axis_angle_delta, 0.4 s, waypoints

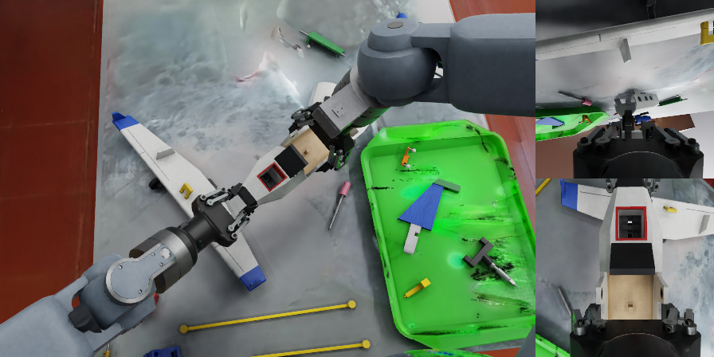R 452 -169 126, 17 27 -95, 92 31 25, 72. L 425 -62 114, 40 -81 -42, 91 31 26, 26. Camera 113 41 900, 38 -16 -91, -38 -92 0

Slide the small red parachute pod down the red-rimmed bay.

right position: 0.3 -0.1 0.1; rotation: -0.15 -0.94 -0.31 0.4; gripper: 3.1
left position: -5.4 12.4 -0.7; rotation: 0.40 0.63 0.66 20.2; gripper: 2.7
